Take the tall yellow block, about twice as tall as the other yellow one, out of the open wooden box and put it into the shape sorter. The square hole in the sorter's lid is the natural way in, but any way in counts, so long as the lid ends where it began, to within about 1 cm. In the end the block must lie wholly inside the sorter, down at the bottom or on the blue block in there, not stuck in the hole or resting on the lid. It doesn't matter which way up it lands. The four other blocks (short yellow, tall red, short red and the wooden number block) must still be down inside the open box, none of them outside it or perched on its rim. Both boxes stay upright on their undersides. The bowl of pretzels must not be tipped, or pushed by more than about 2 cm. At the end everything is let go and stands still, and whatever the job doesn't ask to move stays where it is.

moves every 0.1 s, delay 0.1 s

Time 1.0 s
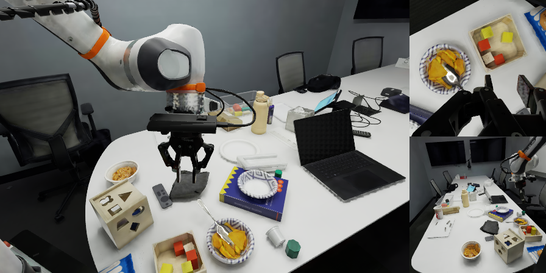C531 R481593346494596474400496508037e411464295

R498543475501490498500
R498544476501490499500
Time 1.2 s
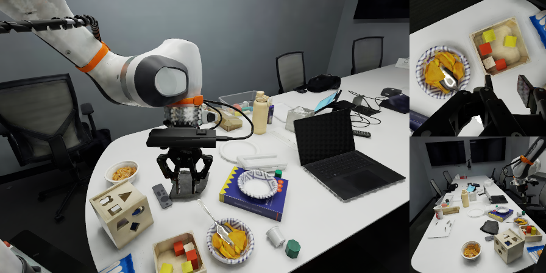C531 R480599343496596474400497504037e412464296

R498544476501490499500
R499544476501490499500
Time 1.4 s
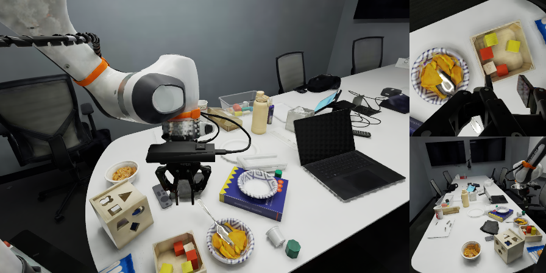C531 R479606340497596474400497500037e414464298

R499545476501490499500
R499544477501490499500
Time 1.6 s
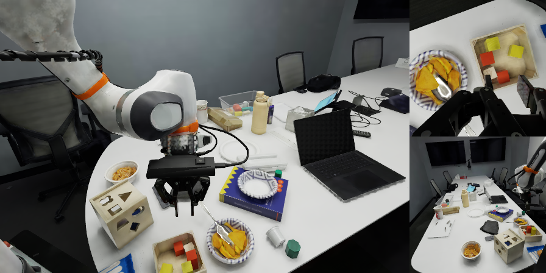C531 R479612337499597474400498496037e416465300

R499545477501490499500
R500545477501490499500
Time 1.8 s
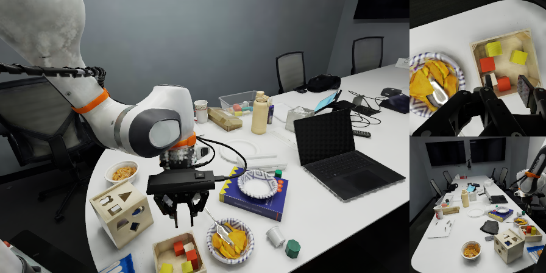C531 R478619334501597474400498491037e419466303

R500544478501490499500
R501532483501492500500
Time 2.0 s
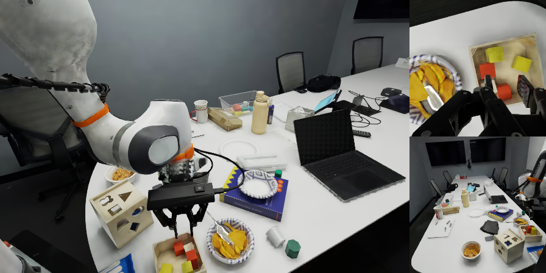C531 R478625331502597475401499487037e423468307

R501529486501493500500
R502525489501494500500
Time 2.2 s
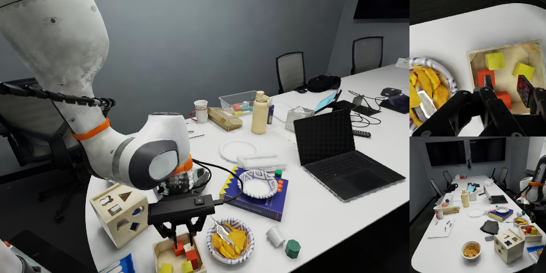C531 R477631328503597475401499484037e426470311

R502523489501494499500
R501521489500495499500
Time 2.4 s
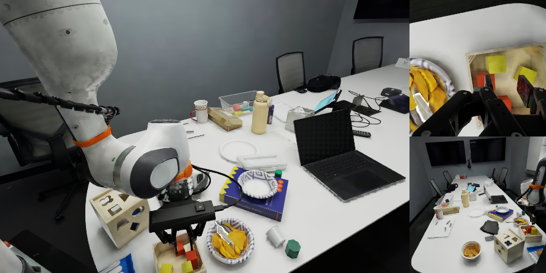C531 R477634327504597476402499481037e429471314

R501517490500496499500
R500514494500497499500
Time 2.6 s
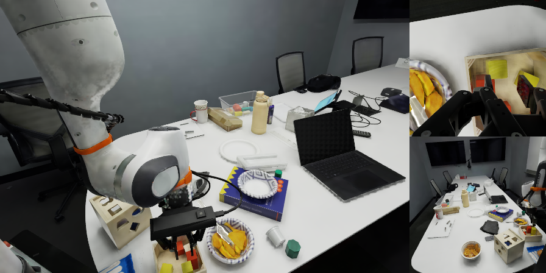C531 R477637325504597476402499478037e431473316

R501512497
R501511498501498499500
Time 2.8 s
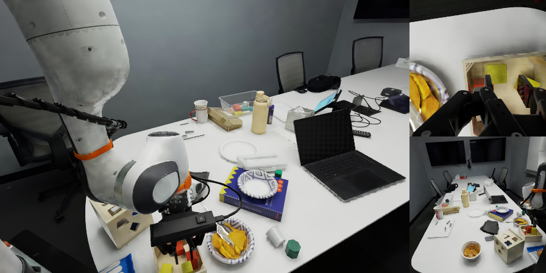C531 R477640324505597476403499477037e433475318

R502510498
R503510498500498499500
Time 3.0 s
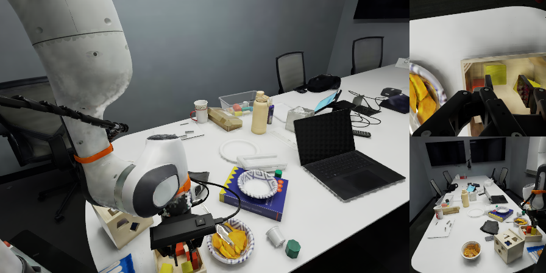C531 R476641324505597476403499476037e434476319

R503509498
R504506499
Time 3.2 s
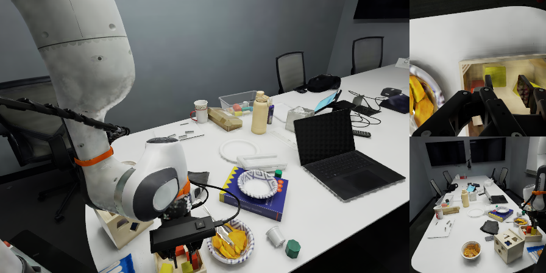C531 R476643323505597476403498475037e435477321

R505503500
R505501501
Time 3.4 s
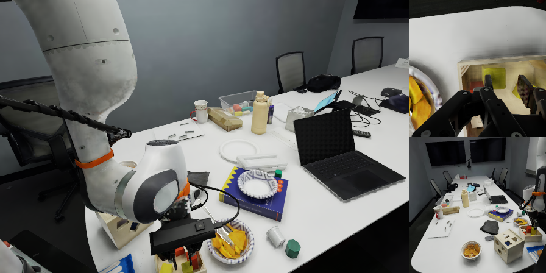C531 R476644323505597476403498475037e436478322

R505500501
R505500501
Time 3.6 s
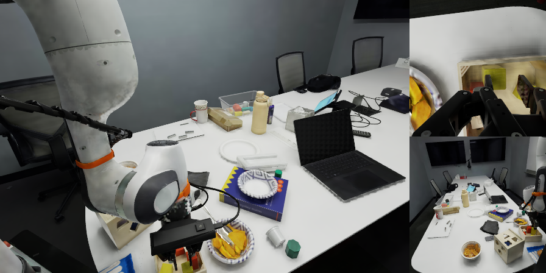C531 R476644323505597476403498474037e436478322

R505500501
R504500501
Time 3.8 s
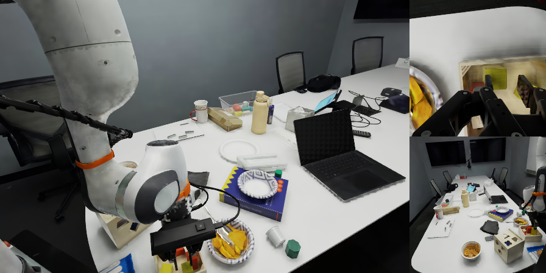C531 R476644323505597476403499474037e436478322

R502500501
hold
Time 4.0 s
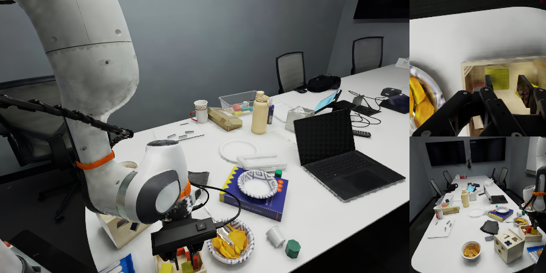C531 R477644323506597476403499474037e436478322

hold
hold
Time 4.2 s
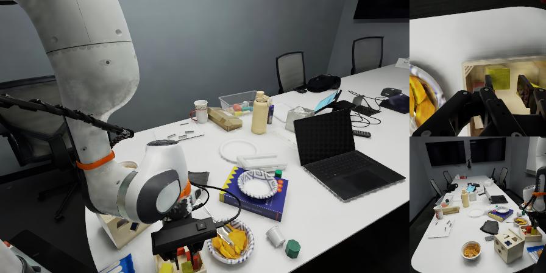C531 R477644323506597476403500474037e436478322

hold
R502501499501498500500
R504503498501496500500
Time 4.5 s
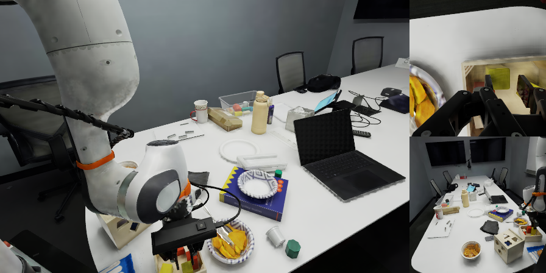C531 R477644323506597476403500474037e436478323

R504504497500496500500
R503505497500496500500
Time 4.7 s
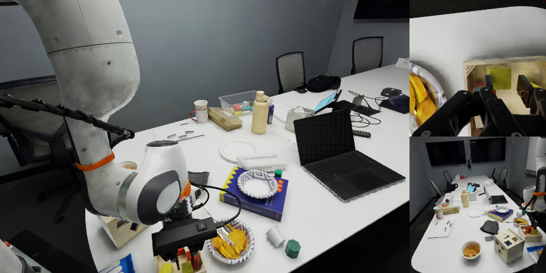C531 R478644323507597477404500473037e436479323

R502504499500497500500
R501502500
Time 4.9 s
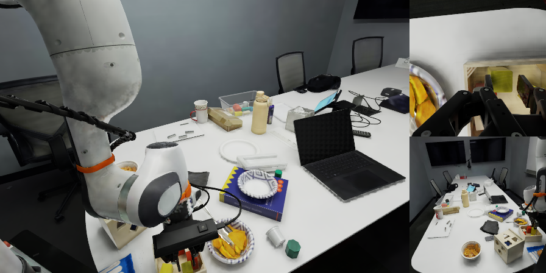C531 R478645323507597477404500472037e437479323

hold
hold
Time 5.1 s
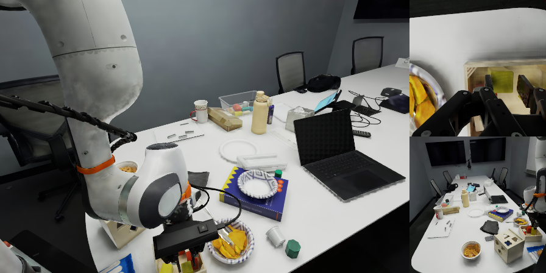C531 R478645323507597477404500471037e437480324

hold
R501503499
R501506499
R501506499
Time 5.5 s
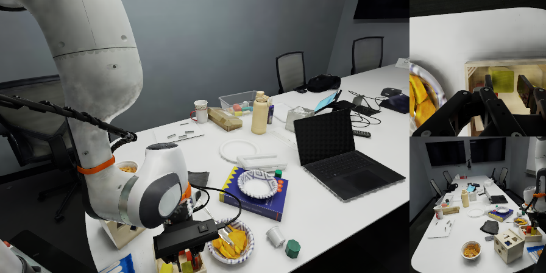C531 R478645323507597477404501471037e437480324

R501508499
R501509499
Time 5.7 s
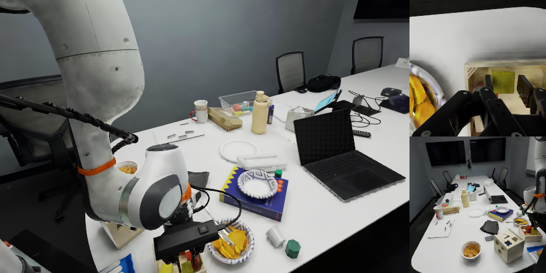C531 R478646323507597477404500471037e438481325

R501508499
R501509498
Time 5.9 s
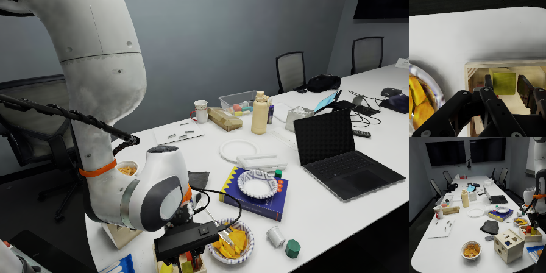C531 R478648322507597477404500470037e439482327

R501509498
R501508498
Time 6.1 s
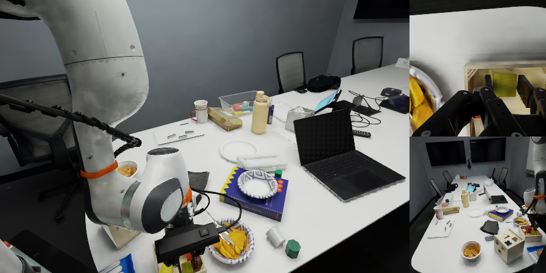C531 R478648322507597477405500470037e439483327

R501509498
R501509498
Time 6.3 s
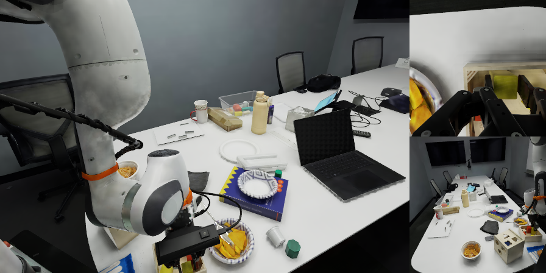C531 R478650322507597477405500470037e440484328

R501508499
R500506499
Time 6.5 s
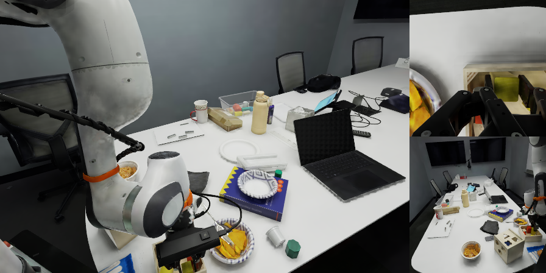C531 R479651322507597477405500470037e440485329

R500503500
hold
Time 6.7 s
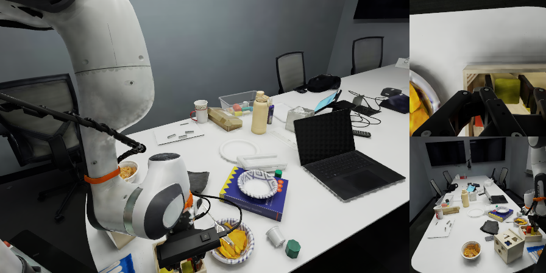C531 R479652321507597477405500469037e441486330

hold
hold
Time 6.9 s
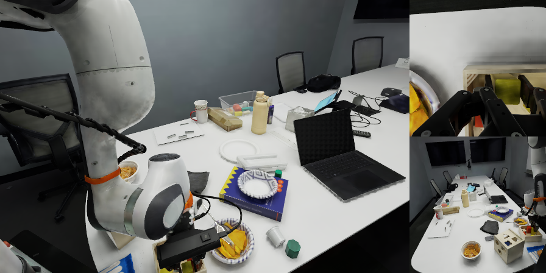C531 R479652321507597477405500469037e441486330

hold
R499500500500501500463
R499500500500501500463
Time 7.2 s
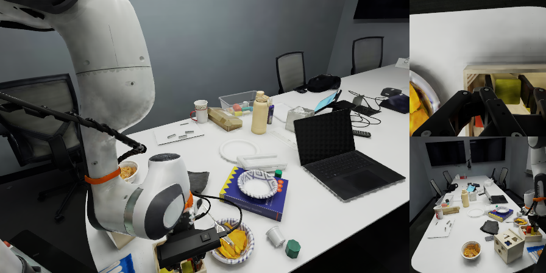C531 R479652321507597477405500469035e441486330

R499500500500501500466
R499500500500501500471
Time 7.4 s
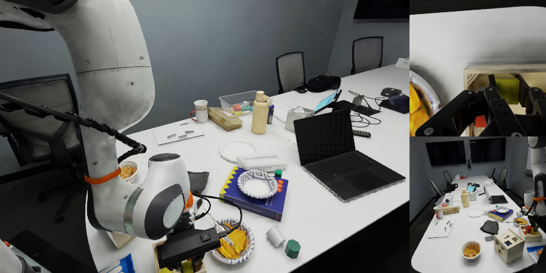C531 R479652322507597477405500470028e441486330

R499500500500500500471
R499500500500500500471
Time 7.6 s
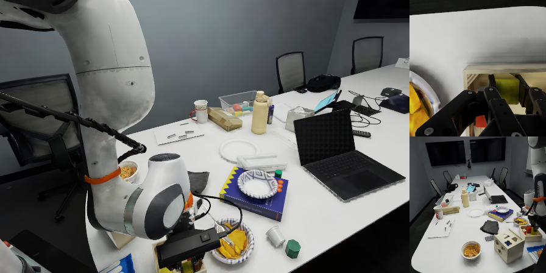C531 R479652322508597477405500470028e441486330

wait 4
R500496500
R500491500
R500480499
R500470499
R499456498
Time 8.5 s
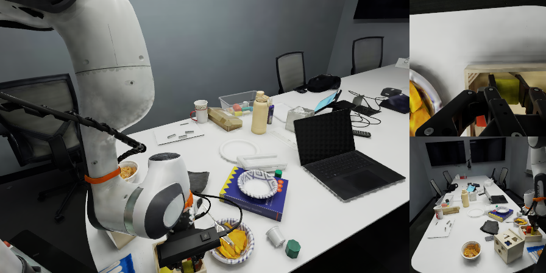C531 R479651322508597477405501470028e440485330

R497446496
R493435498500505502490
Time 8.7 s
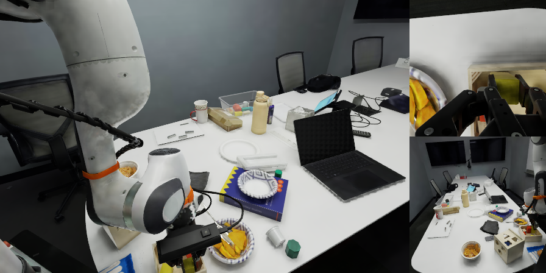C531 R480647322508597477404501471028e438481326

R489428499500511502490
R478422505501517502490
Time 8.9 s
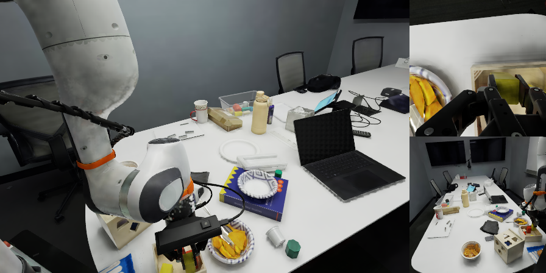C531 R480640322508597475403501474028e433476319

R468418512502520502490
R470437510502515502490
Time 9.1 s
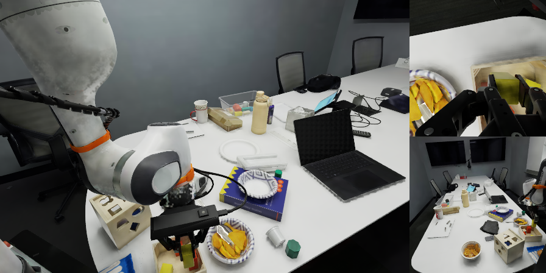C531 R479630323505596474401501483028e426470310

R461441515502516501490
R453445518502519501490
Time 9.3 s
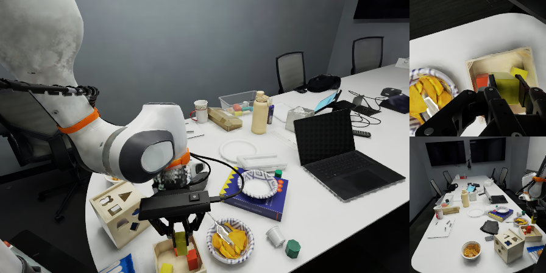C531 R475621325503597475400500492028e418465300

R450451520501520501490
R451456522501519500490
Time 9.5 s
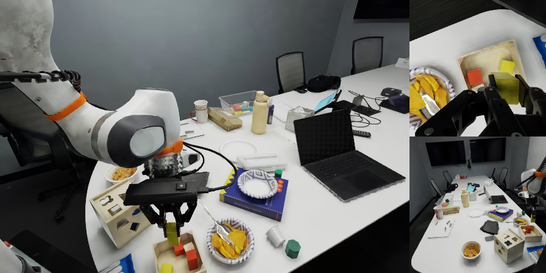C531 R470615329500597475400500501028e412464293

R454461520501517500490
R466471512501513500490
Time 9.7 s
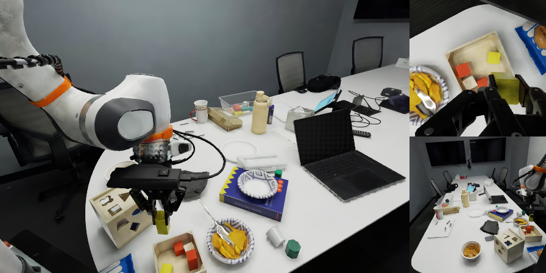C531 R463610333497597475401500511028e407463287

R466476512500513500490
R464479513500514500490
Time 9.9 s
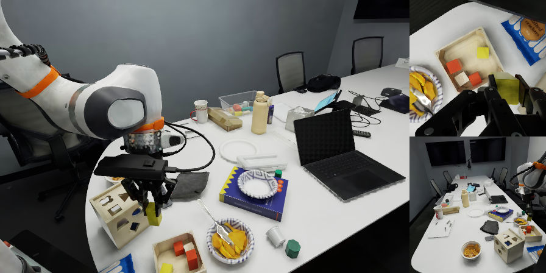C531 R458606336496597476402500518028e404463283

R458480517500515500490
R466483513500511500490
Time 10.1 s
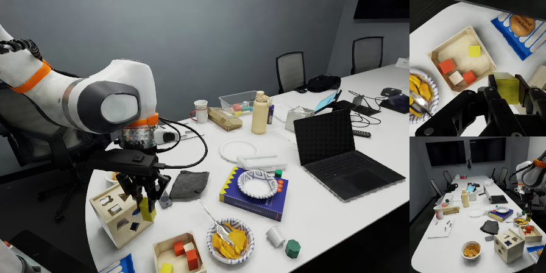C531 R453604338494597477403500525028e402463281

R465487514499512500490
R464490514499514500490
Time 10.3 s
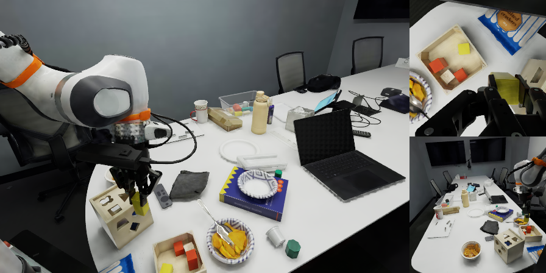C531 R448603342493597478405500530028e401463279

R459492518499515500490
R467493513499512500490
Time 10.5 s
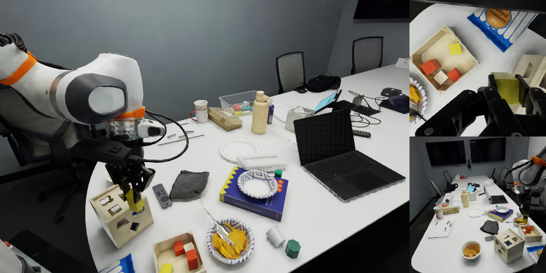C531 R443602345491597478407500537028e400463279

R467499513499512500490
R466504513499513500490
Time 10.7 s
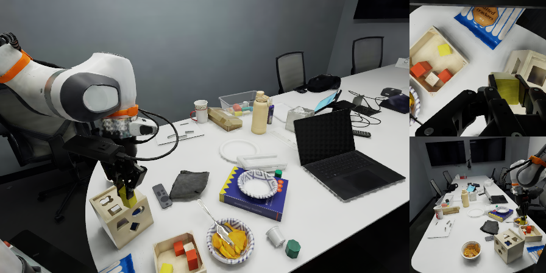C531 R437602348490597479410500543028e400463280

R462509517499515500490
R471509514499512500490
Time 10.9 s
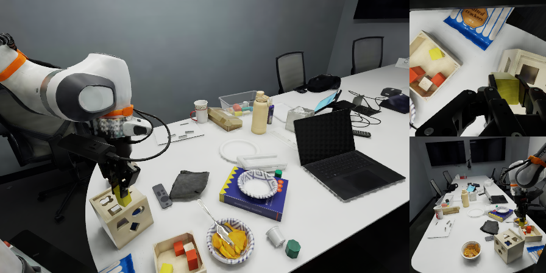C531 R432603350488597479413500549028e400463280

R476515514500511500490
R481518512500511500490
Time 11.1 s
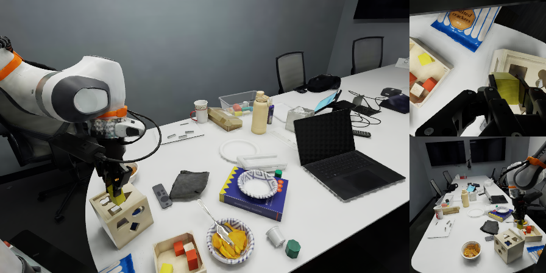C531 R426605353486597480417500555028e401463283

R482520511500510500490
R484519510499509499490
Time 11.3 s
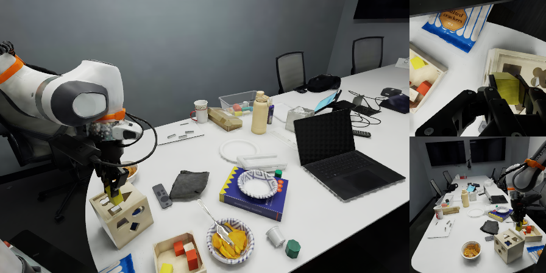C531 R424607354485597481419499559028e401463285

R487514508499507499490
R490512507499506499490
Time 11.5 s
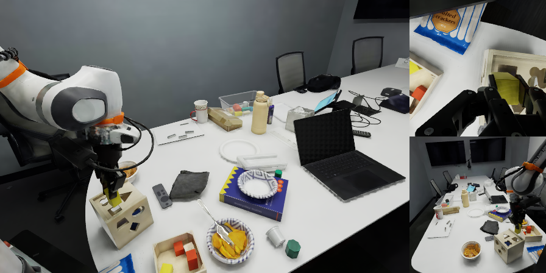C531 R422610355485597481422500562028e402463288

R492510507500505500490
R494509506500504500490
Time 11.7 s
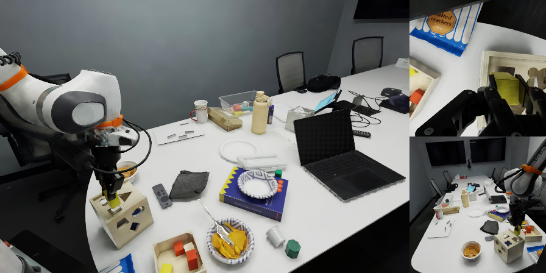C531 R421612356484597481423500564028e403463291

R495508506500504500490
R495508506500504500490
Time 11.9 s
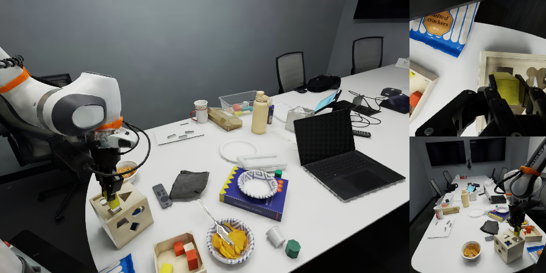C531 R420613356484597482425500566028e403463293

R494508506500503500490
R494507506
